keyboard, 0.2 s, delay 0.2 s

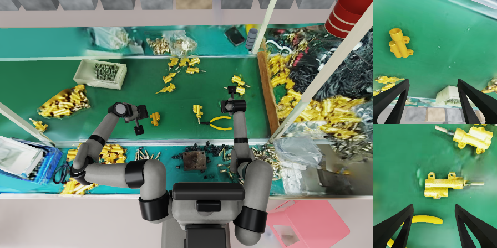R 230 1119 696, -3 85 53, 100 1 4, 62. L -275 1059 604, -11 93 36, -96 0 -28, 72. Camera 1196, -1 89 46, 100 1 0

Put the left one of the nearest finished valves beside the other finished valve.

R> d1 f12 w4
